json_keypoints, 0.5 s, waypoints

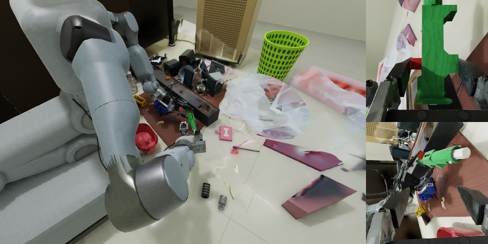R 293 -205 199, 61 66 -44, -17 -43 -89, 68. L 419 -98 133, 36 -86 -37, -49 16 -86, 57. Camera -97 -660 893, 43 53 -74, 77 -63 0
{"right": {"points": [219.6, -284.3, 250.9, 300.2, -186.0, 237.7, 285.4, -223.9, 159.5]}, "left": {"points": [375.6, 5.3, 177.8, 399.9, -91.3, 100.4, 437.8, -103.8, 166.5]}}

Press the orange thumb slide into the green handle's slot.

{"right": {"points": [213.5, -225.6, 229.9, 331.2, -176.8, 218.8, 292.3, -181.3, 139.4]}, "left": {"points": [375.7, 5.4, 177.9, 409.8, -94.4, 117.7, 428.1, -100.5, 149.5]}}
